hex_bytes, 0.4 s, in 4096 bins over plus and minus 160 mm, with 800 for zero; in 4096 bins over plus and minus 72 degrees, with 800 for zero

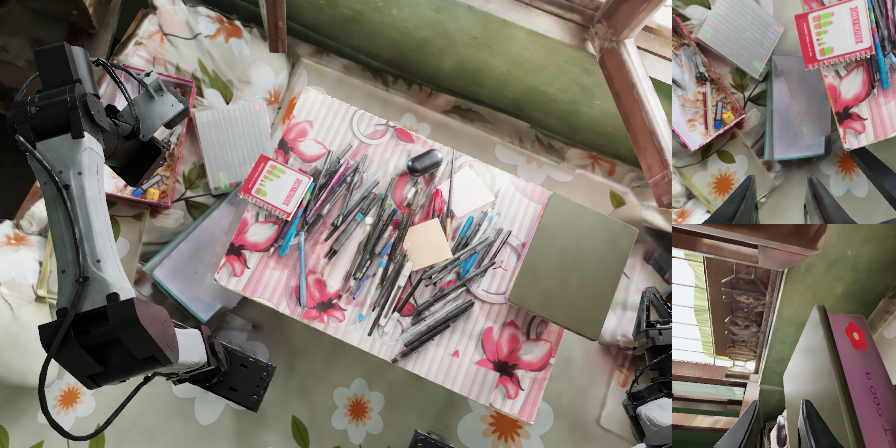R 532 1021 81, -4 17 98, 15 98 -16, 20. L -266 836 271, 17 97 17, 75 -2 -66, 25. Camera 1126, 0 98 20, 100 0 0

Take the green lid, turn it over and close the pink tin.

7FB80E8047FB800803CC0800800800800800800BCA
